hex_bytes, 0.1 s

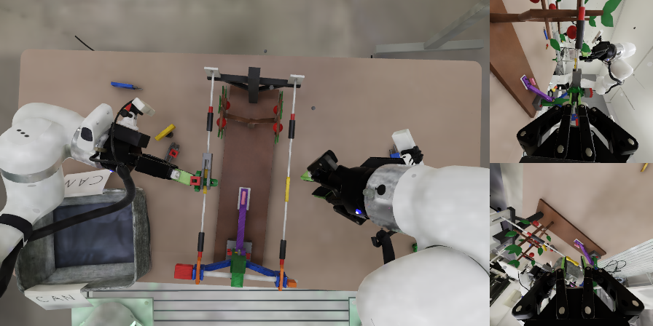R 114 606 -24, -41 91 6, 56 30 -78, 37. L -127 644 -16, 94 -3 -34, -4 -100 0, 10. Camera 852, -2 100 2, 100 2 0

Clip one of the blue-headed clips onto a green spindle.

89F8867FB7ED856748939800800800800800800FFF
